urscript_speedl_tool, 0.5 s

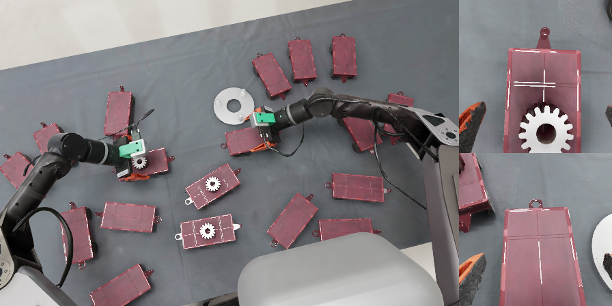R 70 844 315, -75 65 -14, -19 0 98, 93. L -259 846 233, 49 87 10, 23 -2 -97, 98. Camera 923, 0 96 29, 100 0 0

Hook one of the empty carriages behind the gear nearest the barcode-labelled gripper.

speedl(in_tool([0.007, -0.008, 0.014, 0.05, 0.01, -0.04]), a=5) # right
rq_move(18) # right
speedl(in_tool([0.002, -0.001, 0.001, 0.00, 0.00, 0.00]), a=5) # left
rq_move(1) # left
